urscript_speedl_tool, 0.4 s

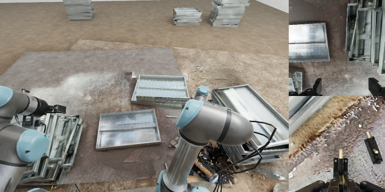R 376 929 647, 0 100 0, -60 0 -80, 10. L -439 551 420, -2 87 49, -100 1 -7, 88. Camera 1001, 0 72 69, 100 0 0

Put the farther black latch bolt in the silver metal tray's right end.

speedl(in_tool([-0.220, 0.205, -0.004, 0.00, 0.00, -0.58]), a=5) # right
rq_move(254) # right
speedl(in_tool([0.000, 0.000, 0.000, 0.00, 0.00, 0.00]), a=5) # left
rq_move(0) # left
